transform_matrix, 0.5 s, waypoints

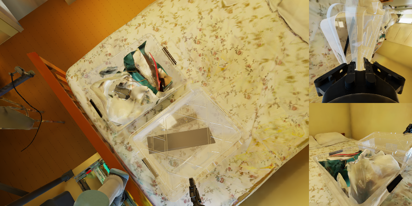R 472 -129 342, 42 69 -59, -2 65 76, 24. Camera 474 206 1301, 8 11 -99, 81 -58 0
matrix: -0.909 -0.025 0.417 0.472 0.301 0.654 0.694 -0.129 -0.290 0.756 -0.587 0.342; gripper: 0.024

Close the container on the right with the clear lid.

matrix: -0.910 -0.033 0.413 0.469 0.268 0.714 0.647 -0.140 -0.316 0.699 -0.641 0.305; gripper: 0.000
